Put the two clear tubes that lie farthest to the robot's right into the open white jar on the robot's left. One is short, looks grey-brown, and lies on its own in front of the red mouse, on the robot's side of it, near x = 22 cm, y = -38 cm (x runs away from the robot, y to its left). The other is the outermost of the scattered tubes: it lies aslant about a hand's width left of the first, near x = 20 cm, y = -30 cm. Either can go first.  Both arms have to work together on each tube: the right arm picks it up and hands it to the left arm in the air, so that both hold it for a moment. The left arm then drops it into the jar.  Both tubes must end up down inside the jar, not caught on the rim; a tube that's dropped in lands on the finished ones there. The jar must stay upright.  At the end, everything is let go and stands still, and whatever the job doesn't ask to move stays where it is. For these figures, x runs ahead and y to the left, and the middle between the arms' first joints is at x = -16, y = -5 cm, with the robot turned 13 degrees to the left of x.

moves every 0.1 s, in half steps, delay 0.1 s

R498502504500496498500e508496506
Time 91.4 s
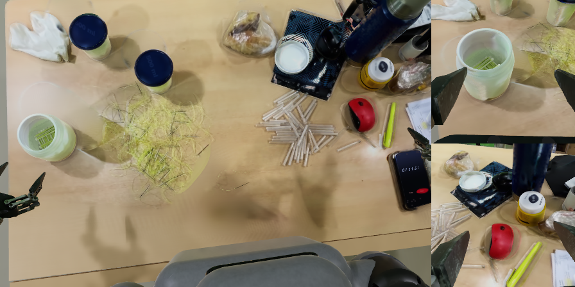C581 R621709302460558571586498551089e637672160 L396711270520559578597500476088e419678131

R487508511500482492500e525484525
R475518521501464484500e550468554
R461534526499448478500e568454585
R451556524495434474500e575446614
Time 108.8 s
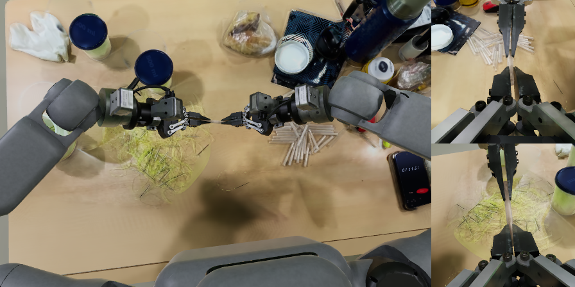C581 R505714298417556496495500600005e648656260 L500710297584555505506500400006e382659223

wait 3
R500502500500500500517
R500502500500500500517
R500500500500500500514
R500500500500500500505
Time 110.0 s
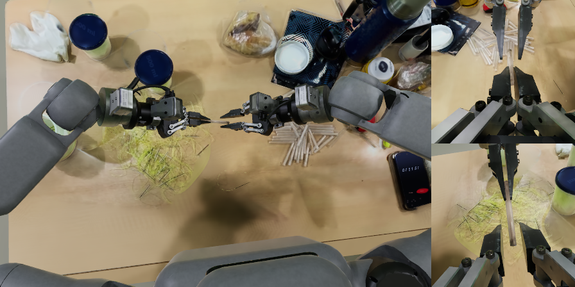C581 R505714297417556495494500600026e648656259 L500710297584555505505500400006e382659223

R520474505500500500515
R516474507
R510482508
R504490506
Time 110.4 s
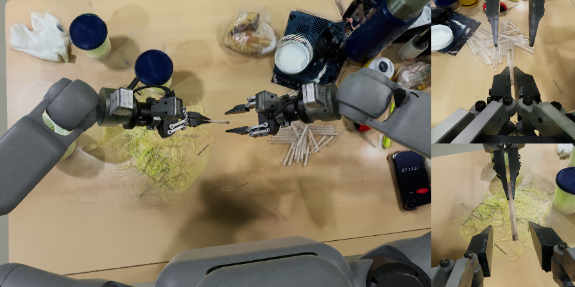C581 R508710297417556495494500600040e649656257 L500710297584555505505500400006e382659223

R502496504
R502496504
R502496504
R500496504
R500496504
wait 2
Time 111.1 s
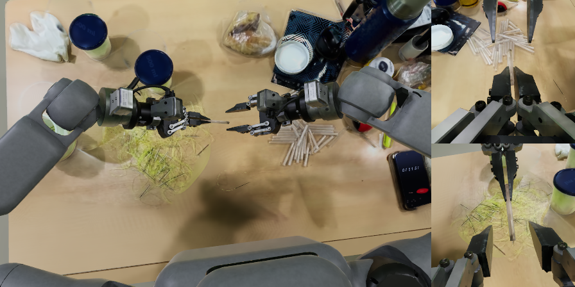C581 R508710298417556495494500600040e650656257 L500710297584555505505500400006e382659223

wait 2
L473502513500496502495e497500488
L396510545503484512495e490502455
L286518576503468524495e484504411
L192520572499452530495e486504379
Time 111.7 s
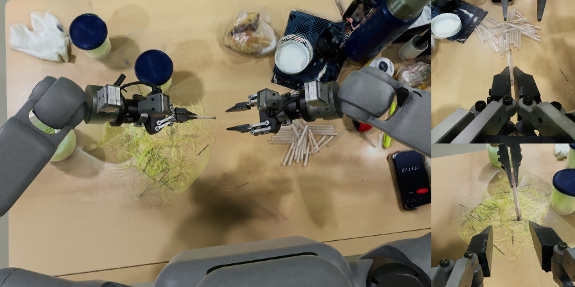C581 R508710298417556495494500600040e650656257 L480713304577562513514503401006e381659215

L292510542499466518495e492502418
L263506507495460520495e498496410
L192506452485452527495e505492386
L253498467489456520495e506494408
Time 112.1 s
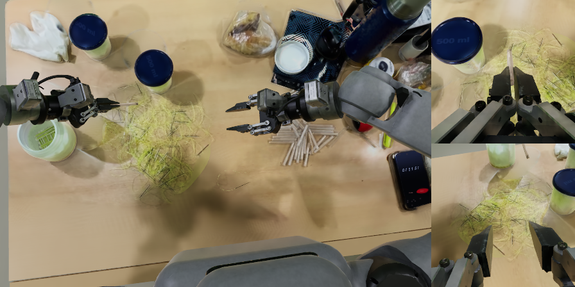C581 R508710298417556495494500600040e650656257 L424716305558576529542503409006e380659197

L300486443489462514495e511494426
L304488407483462515495e515492425
L318484415489460512495e515490427
L432490465496484504495e507494472
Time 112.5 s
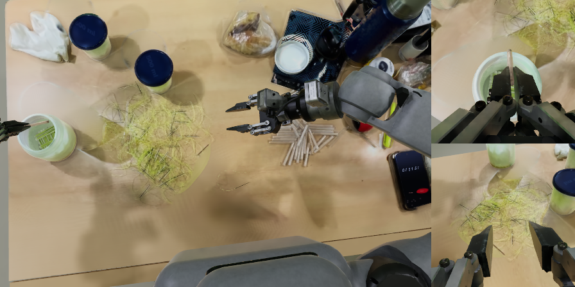C581 R508710298417556495494500600041e650656257 L386713291542584536564501423006e382658181

L486502491
hold
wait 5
L504510500500502500495
L506522502498504502495
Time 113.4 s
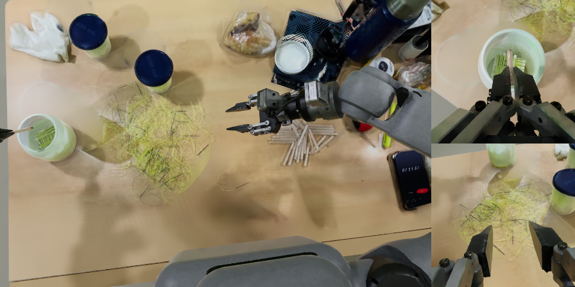C581 R508710298417556495494500600041e650656257 L385713290541584535564501423006e382657179

L508524502
L510526504
L508528504498502502495
L512532503496504504495
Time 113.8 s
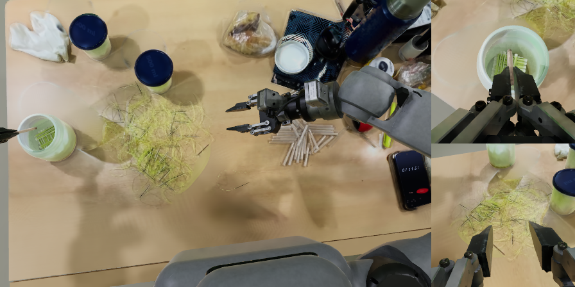C581 R508710298417556495494500600041e650656257 L386717290541585534563500423006e382657180

L512532505498504504495
L510520502
L508520500498502502495
L510524504
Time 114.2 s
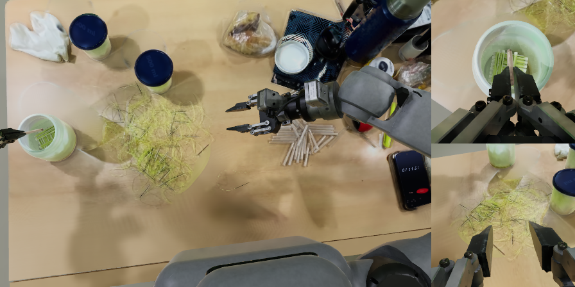C581 R508710298417556495494500600041e650656257 L387722291539586532562501422006e382657181

L512532505496504502495
L512532503496504502495
L506520502
L506520500498502502495
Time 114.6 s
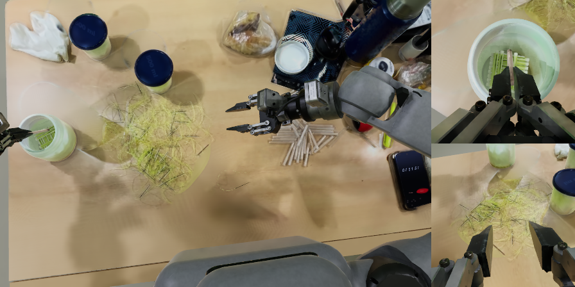C581 R508710298417556495494500600041e650656257 L389728292539587529560500420006e381658183

L508526504498502504495
L512532505496502504495
L512532503496502504495
L508520502
